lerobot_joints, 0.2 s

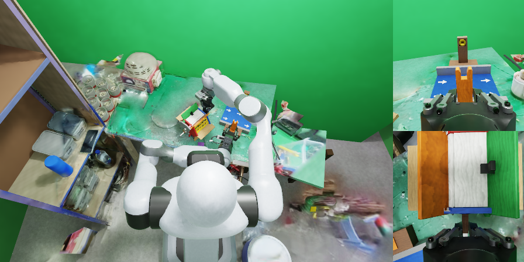R joints 35 87 -98 41 34 16 -74, 620 -51 96, -7 7 -99, 71 70 0, 12. L joints 7 -84 68 -89 -73 1 -66, 527 -222 97, 85 -37 -38, -41 -91 -2, 30. Camera -128 30 1247, 48 -2 -88, -2 -100 1
{"right_j1.pos": 34.9, "right_j2.pos": 86.7, "right_j3.pos": -98.3, "right_j4.pos": 41.3, "right_j5.pos": 33.7, "right_j6.pos": 15.8, "right_j7.pos": -74.4, "right_grip.pos": 13, "left_j1.pos": 7.2, "left_j2.pos": -84.1, "left_j3.pos": 67.7, "left_j4.pos": -89.3, "left_j5.pos": -72.9, "left_j6.pos": 1.0, "left_j7.pos": -66.2, "left_grip.pos": 34}

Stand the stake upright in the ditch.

{"right_j1.pos": 34.9, "right_j2.pos": 86.7, "right_j3.pos": -98.3, "right_j4.pos": 41.3, "right_j5.pos": 33.7, "right_j6.pos": 15.8, "right_j7.pos": -74.4, "right_grip.pos": 0, "left_j1.pos": 7.8, "left_j2.pos": -84.2, "left_j3.pos": 67.7, "left_j4.pos": -88.6, "left_j5.pos": -72.5, "left_j6.pos": 0.8, "left_j7.pos": -65.7, "left_grip.pos": 31}
